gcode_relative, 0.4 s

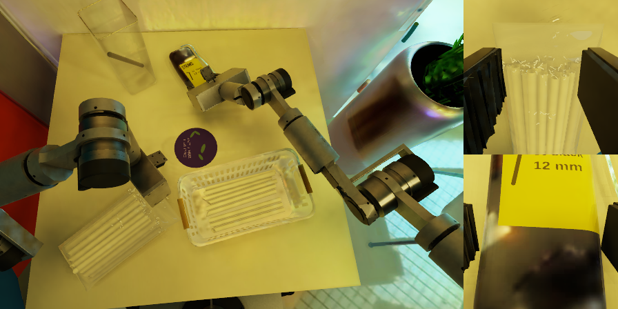R 645 -31 47, 59 31 -74, 47 -88 0, 71. L 341 105 148, -5 6 -100, -81 -58 0, 40. Camera 190 -35 750, 32 -8 -94, -9 -99 5

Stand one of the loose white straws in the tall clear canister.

T1 G91 G1 X-2.1 Y0.7 Z4.3 A0.0 B0.0 C0.0 S72.0
T2 G91 G1 X0.0 Y0.0 Z0.0 A0.0 B0.0 C0.0 S40.3
